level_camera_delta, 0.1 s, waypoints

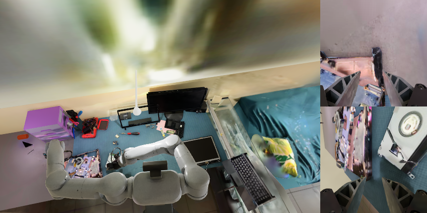R -376 1305 256, -71 67 -23, 63 75 21, 26. L -741 1280 318, -33 94 -10, -27 0 96, 37. Camera 1352, 0 85 52, 100 0 0

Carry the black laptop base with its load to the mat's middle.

R480506490499499500501 L480510502499500500501
